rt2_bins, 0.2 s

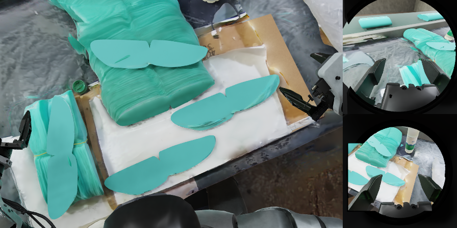R 234 -302 178, 70 40 -59, 49 -87 -1, 82. L 329 269 125, 88 -32 -36, -33 -94 3, 82. Camera 147 -45 854, 12 -1 -99, -28 -96 -3

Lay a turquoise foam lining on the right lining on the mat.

0 142 143 118 126 131 131 0 121 122 126 130 133 129 0
